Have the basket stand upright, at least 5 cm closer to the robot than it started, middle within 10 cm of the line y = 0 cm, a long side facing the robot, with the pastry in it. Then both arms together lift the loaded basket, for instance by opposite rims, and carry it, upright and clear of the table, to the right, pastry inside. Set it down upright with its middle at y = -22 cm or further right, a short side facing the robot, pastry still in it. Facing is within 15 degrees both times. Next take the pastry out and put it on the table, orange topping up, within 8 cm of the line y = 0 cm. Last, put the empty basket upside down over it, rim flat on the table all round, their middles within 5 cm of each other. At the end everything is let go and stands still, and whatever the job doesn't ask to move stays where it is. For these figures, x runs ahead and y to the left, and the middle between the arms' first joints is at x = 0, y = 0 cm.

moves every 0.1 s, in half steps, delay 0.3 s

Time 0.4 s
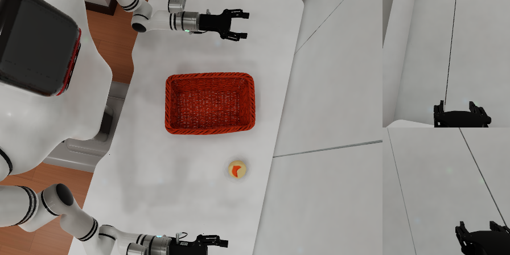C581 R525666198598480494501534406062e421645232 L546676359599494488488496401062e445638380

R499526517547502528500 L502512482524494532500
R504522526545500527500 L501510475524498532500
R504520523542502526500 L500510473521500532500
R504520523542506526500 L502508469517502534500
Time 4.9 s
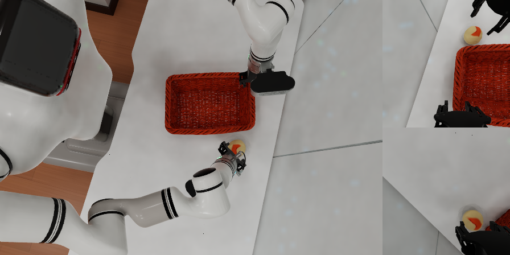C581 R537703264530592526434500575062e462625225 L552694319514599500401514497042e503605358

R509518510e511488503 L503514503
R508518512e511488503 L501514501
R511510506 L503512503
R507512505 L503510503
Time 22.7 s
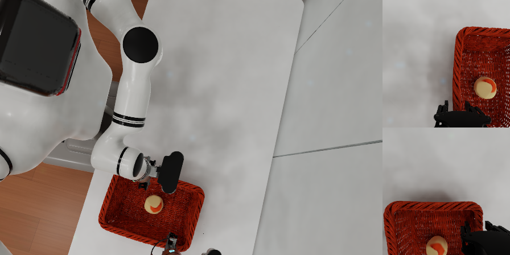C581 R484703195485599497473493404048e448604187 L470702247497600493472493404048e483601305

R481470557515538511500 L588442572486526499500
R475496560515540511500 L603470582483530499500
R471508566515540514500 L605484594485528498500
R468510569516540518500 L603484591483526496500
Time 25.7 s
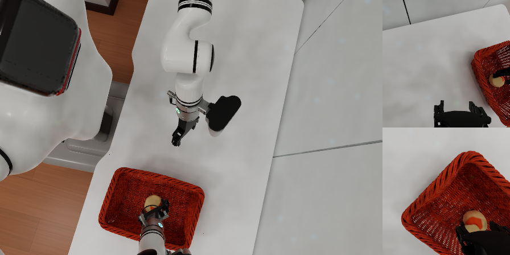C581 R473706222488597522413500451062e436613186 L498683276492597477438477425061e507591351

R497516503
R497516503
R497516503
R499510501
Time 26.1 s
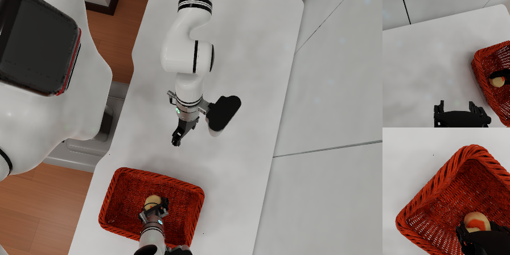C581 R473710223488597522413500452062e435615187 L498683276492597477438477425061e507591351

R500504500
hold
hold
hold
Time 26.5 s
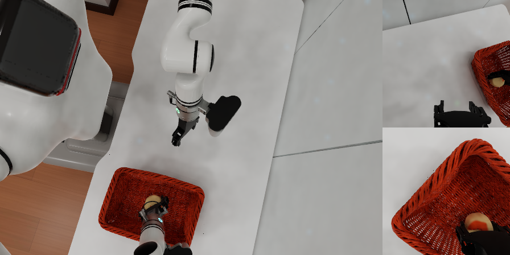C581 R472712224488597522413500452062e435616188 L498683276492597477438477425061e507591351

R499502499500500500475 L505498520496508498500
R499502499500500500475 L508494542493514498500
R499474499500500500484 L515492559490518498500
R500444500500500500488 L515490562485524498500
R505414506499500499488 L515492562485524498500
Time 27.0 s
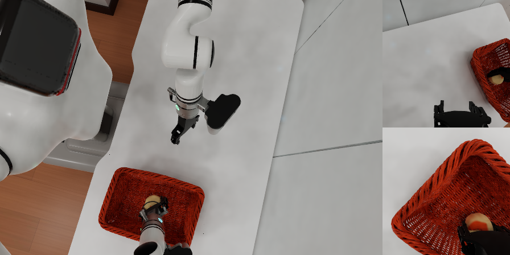C581 R472712224488597522413500451052e435616188 L498683279492597475434476429061e506591355

R509398513497498497488 L512494559485522498500
R519402536495496497490 L510492553483522496500
R527412557492496497490 L508494551485520495500
R536448586492494494490 L509494549485520495500
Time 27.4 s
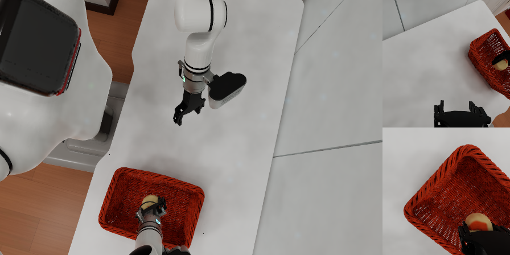C581 R472699226488597522412500452050e436611185 L501681291489594467420472446061e503590373

R541482603492494491490 L507494547485522495500e459522556
R540498611492492491490 L507496547485522495500e458526549
R542498613491492492490 L502500547486522496500
R542496613491492492490 L503498546485522495500
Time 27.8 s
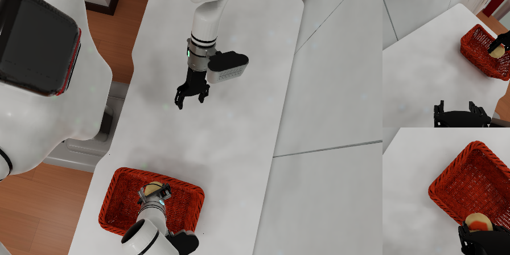C581 R478686238490598516412499452050e448607189 L503679300487590458410472467061e496592387

R542496613491492492490 L506494543483522493500
R540496611491494492490 L504494547483520493500
R538496611491494492490 L503494546483520493500
R532522602492494494490 L504494547482520492500
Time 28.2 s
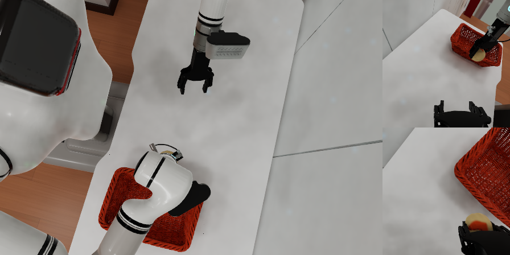C581 R486686260495599509413500450050e465609207 L505678309484586451404475488061e488596395

R529546595492494497490 L505492544482520492500e474526510
R519574572495496497490 L504494547482520492500e478528506
R511590554 L502494547481522490500
R501584526 L503492554481520490500
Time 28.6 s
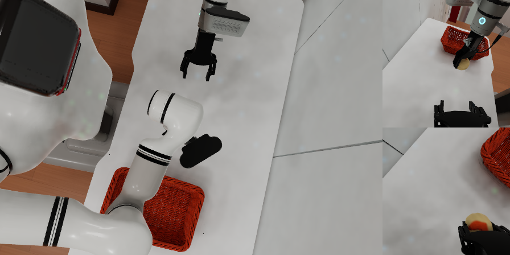C581 R494689281499600502414500449050e475609230 L507677319482581444402483508061e482599399

R498570513 L508488557479520489500
R497554503 L507490553485514492500
R497540503 L506490540489510494500
R498526504e502494511 L506492516493506495500
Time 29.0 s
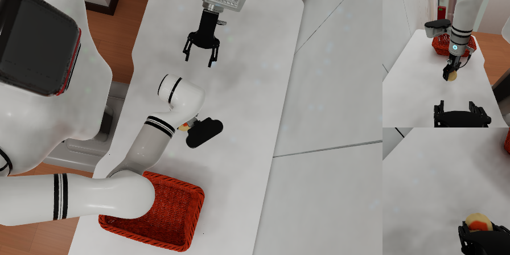C581 R497706289500600500415500447050e473614243 L508675331479574437404495526061e480602400

R499520501e507488510 L501496499
R504506502 L502496493
R506500500 L503498495
R503498500 L503498495
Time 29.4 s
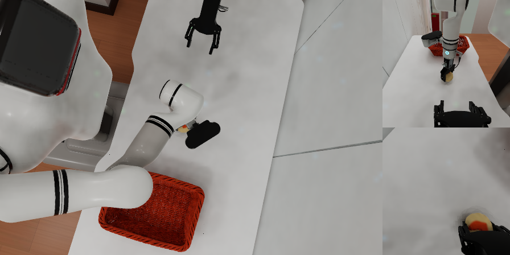C581 R496714289500600500415500447050e471616245 L509674339477571434405500532061e480603399

L503498495
L503498497
hold
hold
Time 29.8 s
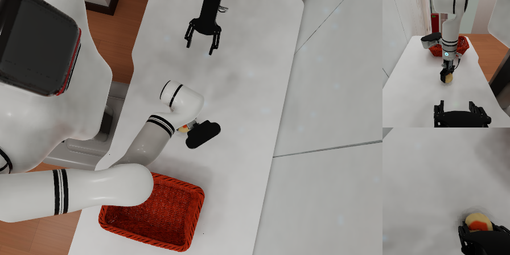C581 R496714290500600500415500447050e472615245 L509674338477571434405500532061e480603399

hold
R500498500499498499514
R500498500500498500514
R501468499500500500510
R501438499
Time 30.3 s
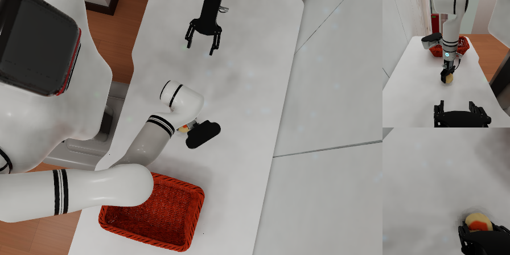C581 R496714289500600500415500447051e472615245 L509674338477571433405500532061e481603399

R493418474490484504500e529444485
R483410445480470507500e531434486
R480434424474460510500
R475466415474456513500
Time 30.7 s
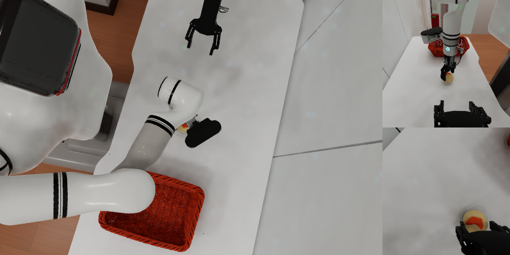C581 R496706289499600499416499446062e474611243 L509674338477571433405500532061e481603399

R469482415475458517500
R469484418475458520500
R468486413473458521500
R465488410475460523500
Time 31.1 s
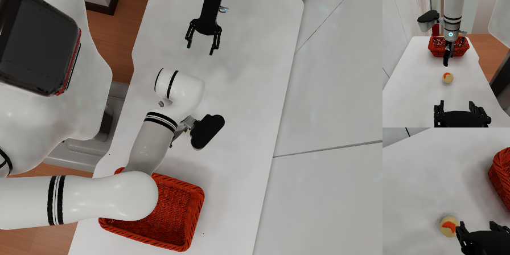C581 R491695273494598481436481425062e478602241 L509674338477571433405500532061e481603399

R470490422482470519500
R474494435488482513500
R485498462494492508500
R494500487
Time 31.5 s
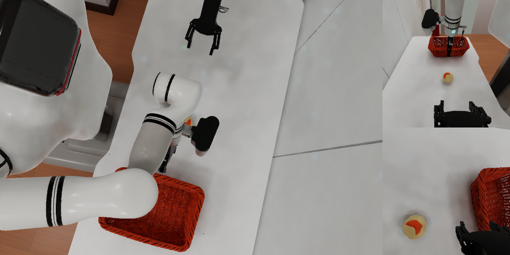C581 R484692256488591461465459416062e479601241 L509674338477571433405500532061e481603399

hold
hold
hold
R491516492500496500480
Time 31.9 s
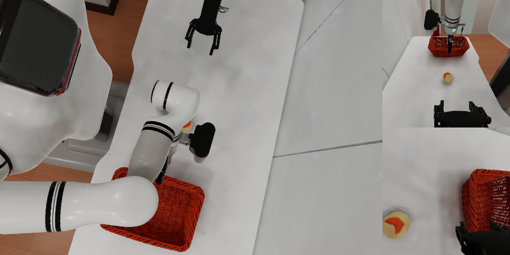C581 R482692249486589457472454415062e479601238 L509674338477571433405500532061e481603399

R482530486500494500480
R485522489500496500488
R492520491
R496524490
R496524490
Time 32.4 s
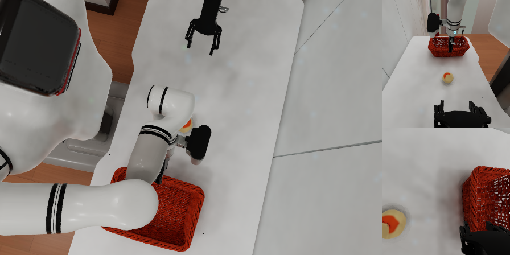C581 R480695247487589456474454415044e478603236 L509674338477571433405500532061e481603399

R496518493
R497514494
R497514494
R496514496
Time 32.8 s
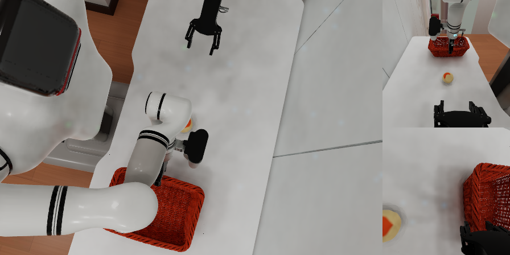C581 R479699245487589456474454415043e477605235 L509674338477571433405500532061e481603399

R497514494
R499512496
R499506499
hold
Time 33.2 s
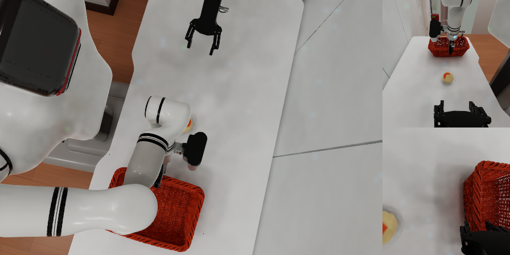C581 R478702244487589456474454415043e476607234 L509674338477571433405500532061e481603399

hold
hold
R501502501500498500460
R501502501500498500460
R500500500500500500472
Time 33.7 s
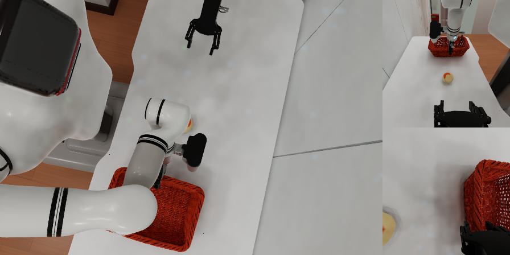C581 R478703243487589456474454415043e476607234 L509674338477571433405500532061e481603399

R500500500500500500486
R500500500500500500486
R500500500500500500486
R501472501506500497490
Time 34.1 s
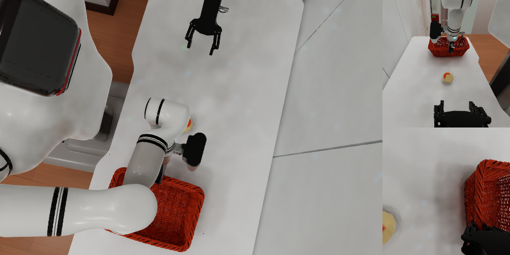C581 R478703244487589456475454415016e476607233 L509674338477571433405500532061e481603399

R503444506512502495490
R512422508522504494490
R520414514530506492490
R529428517533510489490
R531444520535510488490
R532452527535510488490
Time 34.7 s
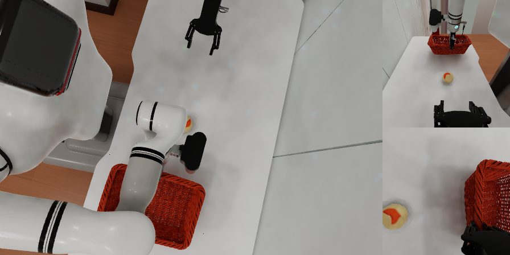C581 R479691247490594469473467409016e477600224 L509674338477571433405500532061e481603399

R532456527533510486490
R532460530533510486490e461502438
R529464530535510488490e456510442
R525466531535510488490
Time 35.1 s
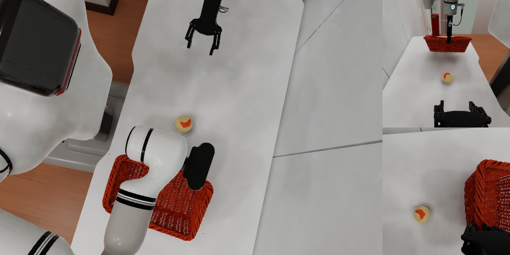C581 R485679253498600494466494406016e472593208 L509674338477571433405500532061e481603399

R524464532535512485490
R521464535535512485490
R518464532535510485490
R517462534534510483490
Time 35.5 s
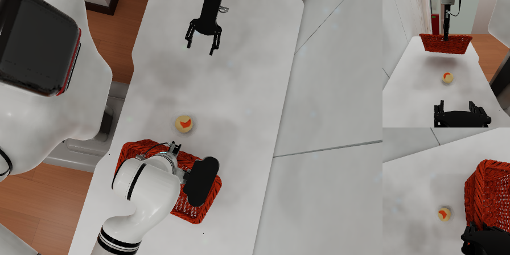C581 R491671261508598519460521411016e464595197 L509674338477571433405500532061e481603399

R518462535534512483490
R518464538532510482490
R516464536532510482490
R515466538534510481490
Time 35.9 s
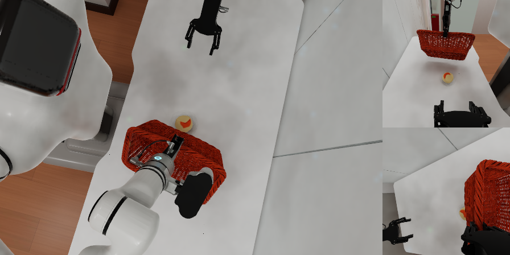C581 R495663269521588542458547422016e453599188 L509674338477571433405500532061e481603399

R515468538534512481490
R512472538534512481490
R515474538534510481490
R511482536534512481490
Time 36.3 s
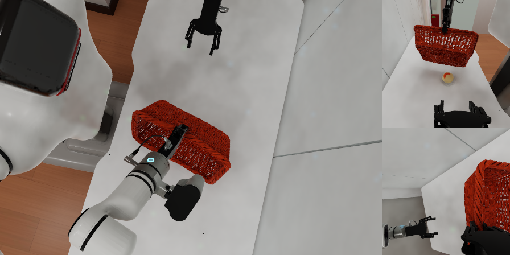C581 R498656277536573559462569438016e440608185 L509674338477571433405500532061e481603399

R511488533532512479490
R507496534532514479490
R509500535532516479490
R507506534532516479490
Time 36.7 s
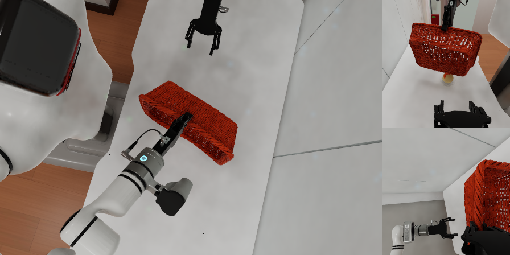C581 R501652284550551570470586458016e424620188 L509674338477571433405500532061e481603399

R508510530532516479490
R506518522531516478490
R509522513528514475490
R508534509527510468490
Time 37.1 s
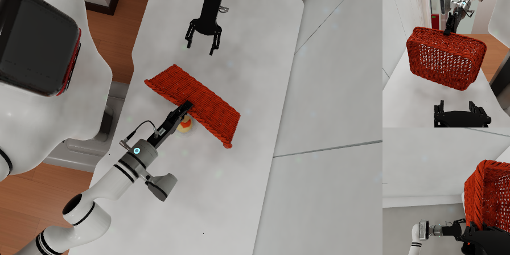C581 R501654292562526574483596480016e412628195 L509674338477571433405500532061e481603399

R502540511524506467490
R501520513515502478490e502548562
R499512514511500485490e489538553
R501522504509502489490
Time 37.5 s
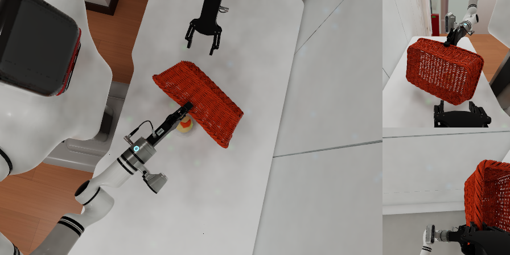C581 R503664293572502570497600501016e424629197 L509674338477571433405500532062e481603399

R498528504507502493490
R498514507507500493490
R501510507505500493490e490520543
R503506506505500493490e485520540
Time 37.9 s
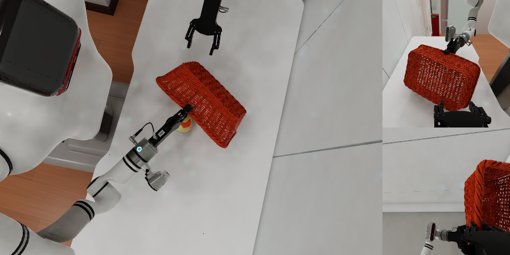C581 R503671294572491568506600507016e425637208 L509674338477571433405500532062e481603399

R498508504504500496490
R498508504504500496490
R500506503504500496490
R500506506503500495490
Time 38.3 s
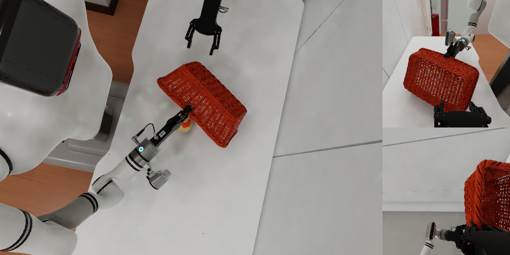C581 R503674295572487568509599510016e424641216 L509674338477571433405500532062e481603399

R500502506e498508531
R503500506
hold
hold
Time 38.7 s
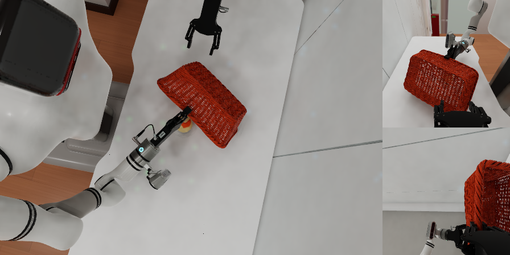C581 R503676295572483568512599512016e426643222 L509674338477571433405500532062e481603399

hold
hold
R485494486497500503540 L502500482500500500460
R469490474494502505540 L506498462500500500460
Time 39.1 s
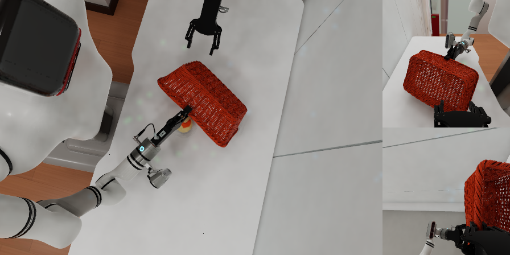C581 R503676295572483568512599512016e424643223 L509674338477571433405500532062e481603399

R467506466490502507540 L510500443500502500460
R472520466491502508520 L512506433500502500470
R484512479496500504507 L507504454500502500482
R483514483496500504500e474496491 L505510455
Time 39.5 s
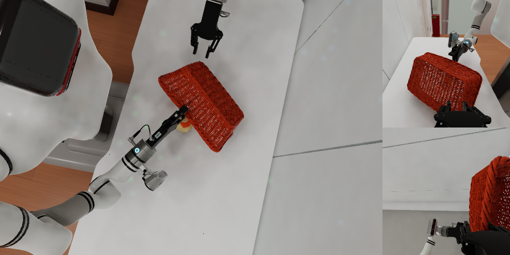C581 R499674293572485568510599510049e420642217 L510674333477571433405500532025e482603397

R480518480494500505500e468494491 L509520444
R483518483494502505500 L507512454e508524476
R485522484494500505500 L505516461e506526476
R485528484495500507500 L504524459
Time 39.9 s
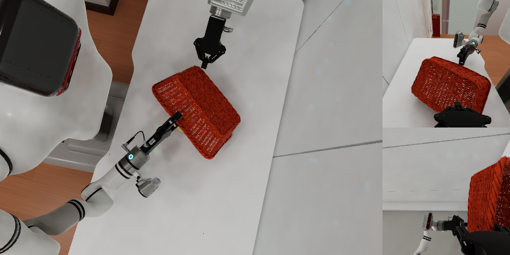C581 R495677289573491568507600506062e415640213 L512676322477571433405499532000e485606393

R485530484495500507500 L505524458
R491516492 L504512475
R493510493497500503500 L502512482
R492512494 L502514482
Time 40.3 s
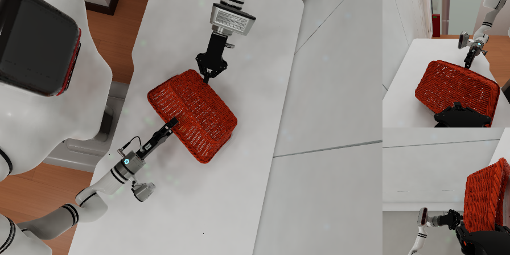C581 R492682285573497568502600502062e412639211 L513679313477571433405500533000e487610388

R492514494e488502508 L503514479
R495510497499500501500e488502508 L502512485
R496506498 L502510487
R497508497 L502510487
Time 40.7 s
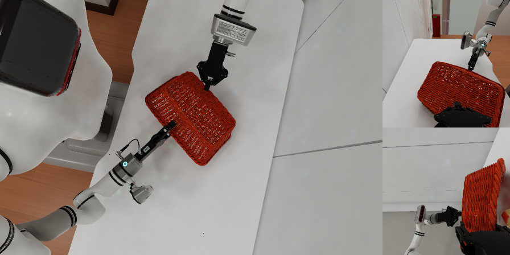C581 R491685284573500568500600500062e411639211 L514681309477571433405500533000e489612385

R499506496499500501500 L502510487
R499502499 L502510487
R497504497 L502508493
R497502497 L502504496
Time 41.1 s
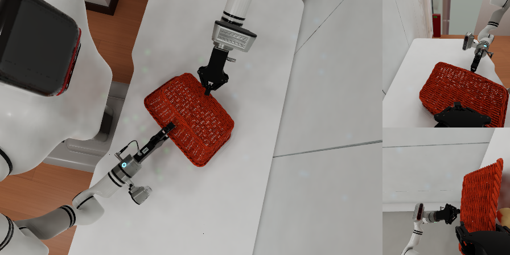C581 R490688283573501568499600499062e410639212 L515683306477571433405499533000e489613382

R500498500
hold
hold
R501496501
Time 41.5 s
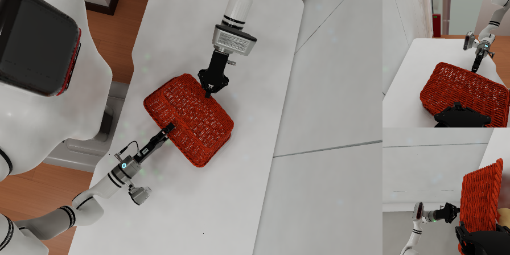C581 R489688283573502568499600499062e410639212 L515684305477571433405500533000e490613381

hold
hold
hold
hold
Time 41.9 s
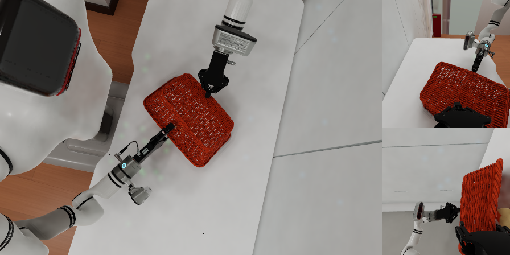C581 R489688283573501568499600499062e410639212 L515684305477571433405500533000e490613381

R500498500 L498520489
R500500500 L496544474
L494548484
R500504500 L497540497501500499500
R488506489499504501500 L496526501
R476508479499508501500 L493520501
